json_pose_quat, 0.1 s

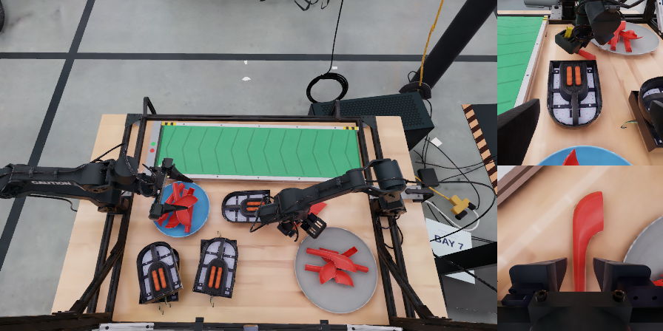R -33 -177 26, 11 -29 -95, -69 -71 14, 36. L -12 191 189, -9 -92 -38, -100 9 2, 79. Camera -299 3 1034, 41 1 -91, 1 -100 0
{"right": {"position": [-0.033, -0.177, 0.026], "rotation": [0.117, 0.918, -0.364, 0.107], "gripper": 0.036}, "left": {"position": [-0.012, 0.191, 0.189], "rotation": [0.416, 0.563, -0.611, 0.370], "gripper": 0.079}}

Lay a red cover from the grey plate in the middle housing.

{"right": {"position": [-0.033, -0.177, 0.024], "rotation": [0.116, 0.918, -0.363, 0.110]}, "left": {"rotation": [0.416, 0.562, -0.611, 0.370], "gripper": 0.080}}
